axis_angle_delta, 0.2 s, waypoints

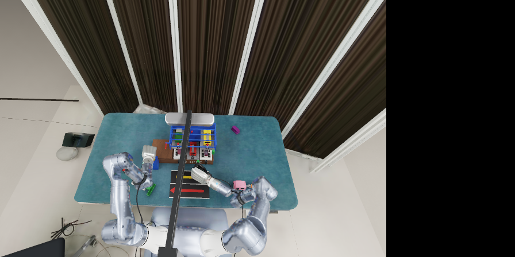R 424 -52 107, 70 -7 -71, 10 99 0, 11, tips -18 100 100, -38 112 129, -34 77 77, -48 82 64, -65 80 58. L 456 250 110, -1 0 -100, 100 3 -1, 12, tips -6 103 109, 12 111 144, 13 82 72, 32 78 72, 49 80 66. Camera -93 -35 1273, 56 3 -82, 5 -100 0

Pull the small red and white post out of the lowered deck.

right position: 0.6 -3.8 -1.0; rotation: -0.18 -0.04 -0.98 2.5; gripper: 0.0; thumb: 0.0 0.0 0.0
left position: 0.0 0.0 0.0; rotation: 0.49 -0.73 -0.47 0.1; gripper: 0.0; thumb: 0.0 0.0 0.0; index: 0.0 0.0 0.0
